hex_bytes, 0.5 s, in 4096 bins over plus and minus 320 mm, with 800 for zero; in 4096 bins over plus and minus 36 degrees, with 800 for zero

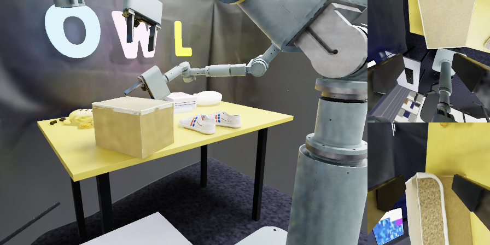R -234 207 1123, -77 47 -42, 34 87 36, 88. L -150 -33 927, -5 93 -36, 66 30 69, 87. Camera 364, 0 27 96, 100 1 0

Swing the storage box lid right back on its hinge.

7EA7A482780D8047FE00D7FE80080180080080001B
